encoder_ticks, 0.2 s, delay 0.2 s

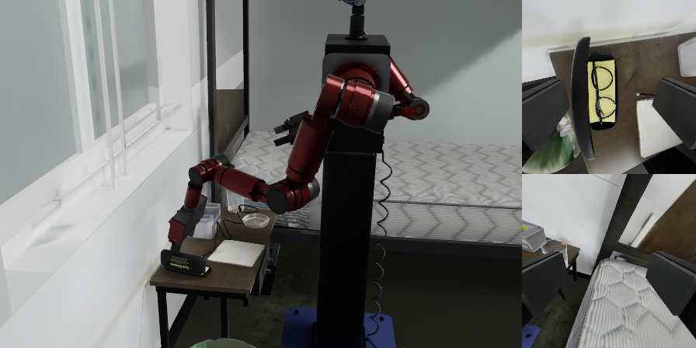R joints 51 -93 78 116 -51 -15 -155, 282 -433 269, 92 -1 -40, 12 -95 30, 78. L joints -107 -98 120 -76 -8 72 -18, 509 231 110, 28 -28 -92, -25 -94 22, 78. Camera 47 1768 913, 13 -93 -34, -99 -14 0
2630,992,2931,3363,1468,1875,289,78,827,930,3418,1185,1960,2866,1840,78

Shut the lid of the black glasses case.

2630,992,2931,3363,1468,1875,289,78,831,923,3411,1205,1945,2840,1847,77
